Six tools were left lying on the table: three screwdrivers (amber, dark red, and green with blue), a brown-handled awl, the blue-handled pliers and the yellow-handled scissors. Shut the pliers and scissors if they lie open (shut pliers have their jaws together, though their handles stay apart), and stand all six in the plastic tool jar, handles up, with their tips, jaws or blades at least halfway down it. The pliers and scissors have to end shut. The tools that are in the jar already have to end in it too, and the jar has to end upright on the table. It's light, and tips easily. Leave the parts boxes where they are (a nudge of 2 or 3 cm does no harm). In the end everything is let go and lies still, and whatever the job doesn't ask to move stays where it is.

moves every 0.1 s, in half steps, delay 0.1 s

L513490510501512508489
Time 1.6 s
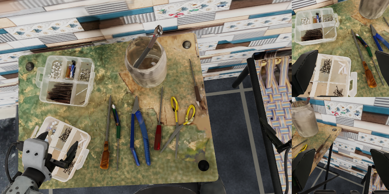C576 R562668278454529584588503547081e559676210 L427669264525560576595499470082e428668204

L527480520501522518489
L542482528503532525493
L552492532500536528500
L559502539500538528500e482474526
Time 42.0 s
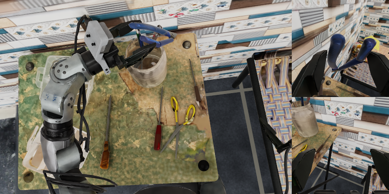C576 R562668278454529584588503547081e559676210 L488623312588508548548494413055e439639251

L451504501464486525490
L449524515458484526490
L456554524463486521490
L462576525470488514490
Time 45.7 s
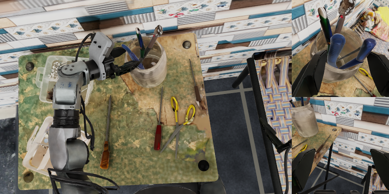C576 R562668278454529584588503547081e559676210 L474666318576547544561470426055e441644252

L500500500500500500518
L500500500500500500518
L500500500500500500515
hold
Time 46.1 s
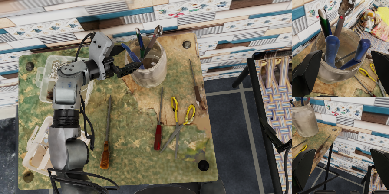C576 R562668278454529584588503547081e559676210 L474666318577546544560471426071e441644252

hold
hold
hold
R489474507503496490500 L487482492
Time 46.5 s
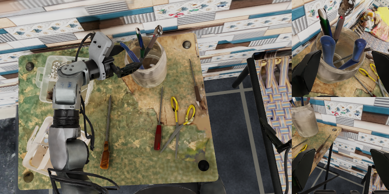C576 R562668278454529584588503547081e560676210 L474666318577547544560471426072e441644252

R480448513507490479500 L474464484
R464442523510484469500 L463454475501498496500
R456454526509482465500 L458456468499494490500
R454470526507484467500e537466522 L449474462500488484500
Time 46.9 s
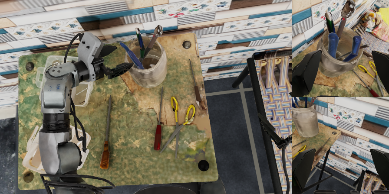C576 R558659281452531582584489554081e564672214 L468660315575547546563471428072e437642249

R458478526505486468500e535464521 L443490462499486480500
R454484522503484476500 L447494462501486478500
R454486524503486478500 L445490464503486480500
R456492524501486476500 L441490463505486482500
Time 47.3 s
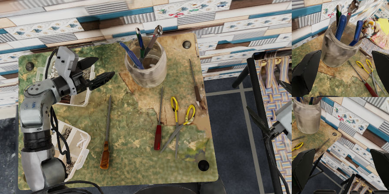C576 R551654286451538578574471560081e570666220 L456660308574540553567463435072e428644240

R456492524502486474500 L439490463505486482500
R458498524499486476500 L439490463505488482500
R458500524499488476500 L437490461504488484500
R460502525499488476500 L435490460504488484500
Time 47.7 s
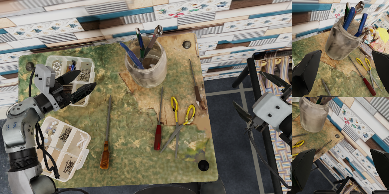C576 R541653290448545573562460568081e573661227 L444660301572534560569457442072e423645231

R462506523499488476500 L431490460504486484500e486504458
R464508523497488475500 L431486460504486484500e489502462
R464508523497488475500 L427486459504484486500
R467510521497488475500 L428484455502482488500
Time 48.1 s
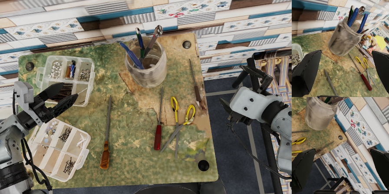C576 R533653293448553567547452574081e573655234 L432660293570528566569451447072e420646223

R467516520497486475500 L430482454504482484500
R469516520499486476500 L432478454504484484500
R469516518499486476500 L430474454505482482500
R469518516499486476500 L428474451502478484500
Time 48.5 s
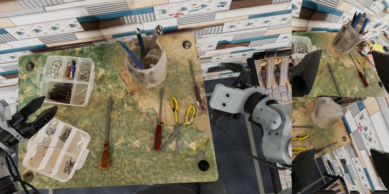C576 R525656295450562560530448580081e572649241 L420659285566522572569445454072e419643217

R472518514499486478500 L434476452500478484500
R470524512498480473500 L460478472503486490500
R466528509498476469500 L479486489503492494500
R465534505497472467500 L493496495
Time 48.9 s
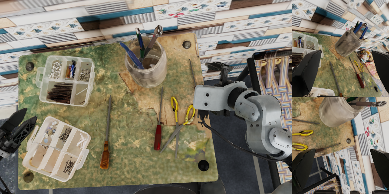C576 R518660296453571552511446584081e569645246 L411655278559517579569439461072e418641214

R467540501496472469500 L495500495
R472542498496472469500 L494502497
R474542496496470469500 L494500497
R477540495498468471500 L494502497
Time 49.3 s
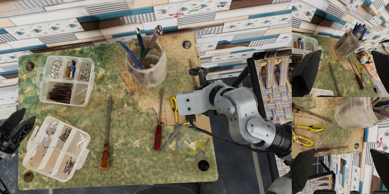C576 R511669295459582539484451586081e565642251 L410655278559515579569439460072e418641213

R481540493498468471500 L496506497
R483538492498466473500
R485538490500466474500
R490538488500464474500
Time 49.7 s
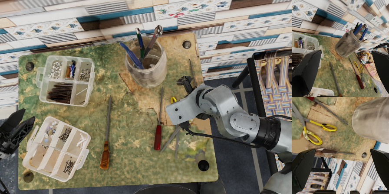C576 R508678291467591526459461582081e561642254 L410655278558516580569439461072e418641213

R492536489500464474500
R493532489499464476500
R495532489499464478500
R497530492501462478500e482484514
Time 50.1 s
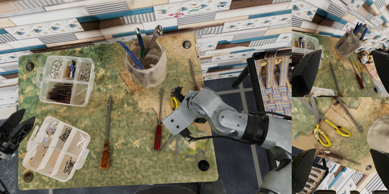C576 R506687286477596515436473572081e558643256 L410655278558516579569439462072e418641214

R497526492501462480500e480482515
R496516497502476486500
R497516495499478490500
R496510499501476490500
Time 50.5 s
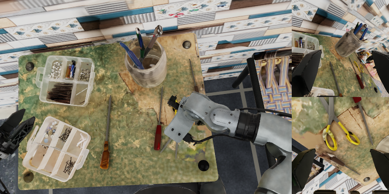C576 R506693283486599509420483557081e555642258 L410655278558516579569439462072e418641214

R495506503502474488500
R495504505504476488500
R497502508503478490500
R497500508503480492500e484480510
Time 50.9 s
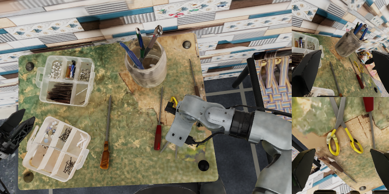C576 R506697280492600505411491545081e553642259 L410655278558516579569439462072e418641214

R495498509505480493500e482478510
R495500507501478492500
R495504505499472490500
R495498509501474490500
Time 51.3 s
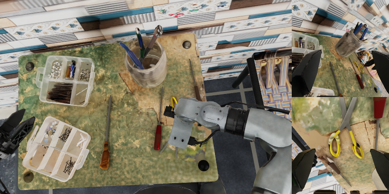C576 R507699280498600504405497532081e550640260 L410655278558516579569439462072e418641214

R494494511503484494500
R496490514506494499500
R494488515506500501500
R494486515506500503500
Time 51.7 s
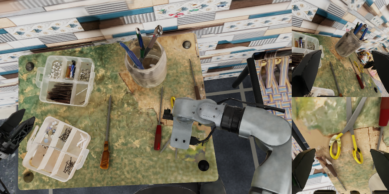C576 R507700279502600502403501523081e548640261 L410655278558516579569439462072e418641214

R492488515506500503500
R492486515506500503500
R492488513506502503500
R495492509
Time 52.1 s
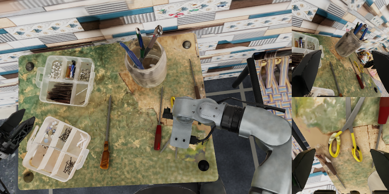C576 R506699280501600503403501523081e548640261 L410655278558516579569439462072e418641214

R497496504
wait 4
R500506500
R500512500
R502516498
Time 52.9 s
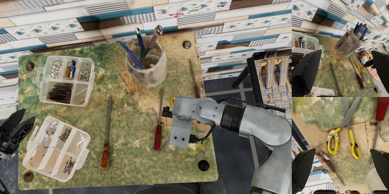C576 R506699281501600505403499523081e548639261 L410655278558516579569439462072e418641214

R505520495
R503522494
R503522496
R503522494
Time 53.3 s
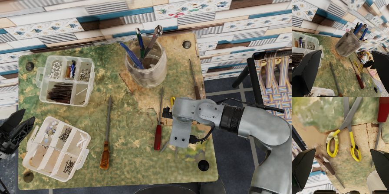C576 R506701281500600505403499523081e548640261 L410655278558516579569439462072e418641214

R505522495e496500501
R503522494e494500501
R503520494
R501520490
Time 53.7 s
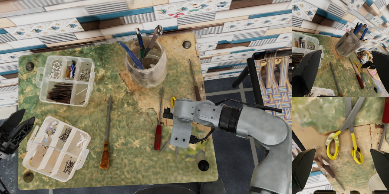C576 R506704281501600506402499522081e547641261 L410655278558516579569439462072e418641214

R503518492
R503518492
R503520494
R503522494
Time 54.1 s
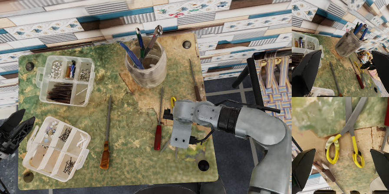C576 R506706280500600505403499523081e547642261 L410655278558516579569439462072e418641214

R503520496
R503516496
R503516496
R503516494
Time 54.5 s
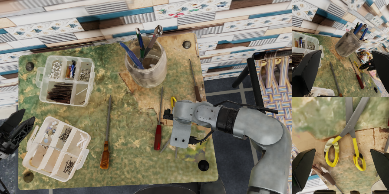C576 R506708281500600505403499523081e546643261 L410655278558516579569439462072e418641214

R503518494
R503518494
R503518494
R503516494
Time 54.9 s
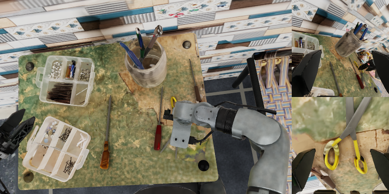C576 R506710281500600505403499524081e546644261 L410655278558516579569439462072e418641214

R503516494
R503514494
R503514494
R503514492
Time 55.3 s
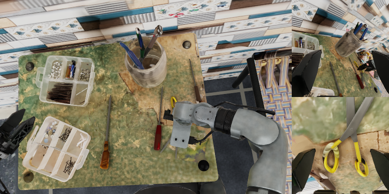C576 R506712281500600505403499524081e545645261 L410655278558516579569439462072e418641214

R503516492
R503516494
R503516494
R500500500500500500500
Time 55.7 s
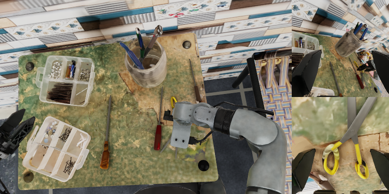C576 R506713281501600505403500522081e545645261 L410655278558516579569439462072e418641214

hold
R501502496
R503504496
R504504488496500497460
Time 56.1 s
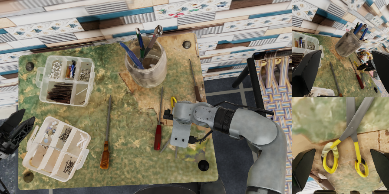C576 R506713281500600506403499523081e545645261 L410655278558516579569439462072e418641214

R505504480494498497460
R505504482494498497482
R504504486
R503504490
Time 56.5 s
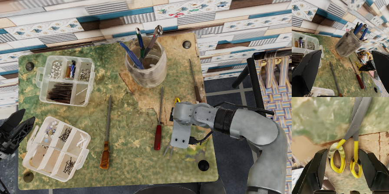C576 R507712281501600506403500523047e545645261 L410655278558516579569439462072e418641214

R501504490
R501504490
R501504490
R501480494
R502454500
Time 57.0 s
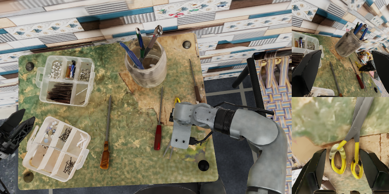C576 R507712280502600505403501522048e545645261 L410655278558516579569439462072e418641214

R499438518498500502516
R496438528500500502516
R496460530498500502509
R500476528
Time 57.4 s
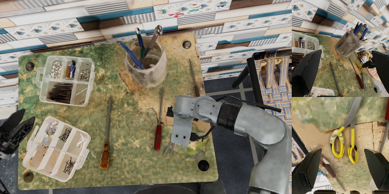C576 R507703283502600504402501522064e546640262 L410655278558516579569439462072e418641214

R501488522
R499488520
R497490518
R497490518
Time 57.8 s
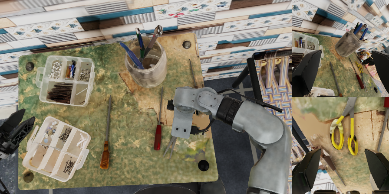C576 R507701286502600503403501522064e545639262 L410655278558516579569439462072e418641214

R499490518
R498490516
R499492510
R497494506
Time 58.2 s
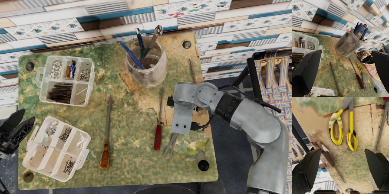C576 R508700289502600503403501522064e544638262 L410655278558516579569439462072e418641214

R497496504
R497496504
R497494504
R499496504
hold
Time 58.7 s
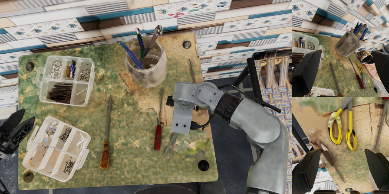C576 R507700289502600503403501522064e543638262 L410655278558516579569439462072e418641214

hold
hold
hold
R496530499502504502511
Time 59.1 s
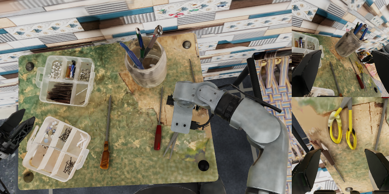C576 R507700289502600503403501523064e543639262 L410655278558516579569439462072e418641214

R494560497504508503511
R498556498504508501506
R506544503505504497500
R505540505
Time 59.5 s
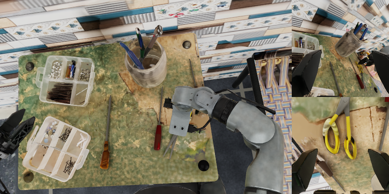C576 R506707288499600503403499526075e542642262 L410655278558516579569439462072e418641214

R506536501
R506528501
R506518499
R504514499
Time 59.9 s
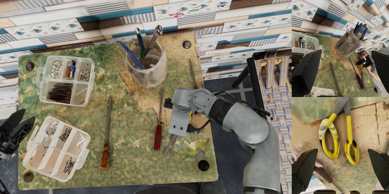C576 R506711289500600505404499527075e541645262 L410655278558516579569439462072e418641214

R504510499500498498460
R504508499500498498460
R505508497500498498460
R505508495500498498460
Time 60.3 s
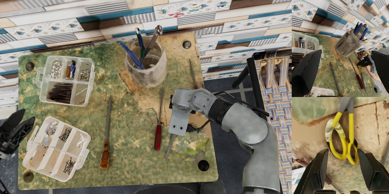C576 R506712289499600505404498527036e540645262 L410655278558516579569439462072e418641214

R503508494498498498469
R505508495498498498471
R505508495498500498471
R503508492498500498471
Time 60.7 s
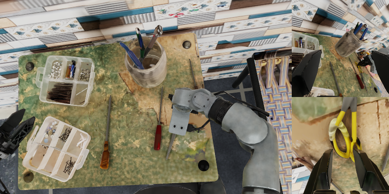C576 R506712290500600506404498527029e540645262 L410655278558516579569439462072e418641214

R503488492
R505468495
R500444498502498500490
R487426506507498509490
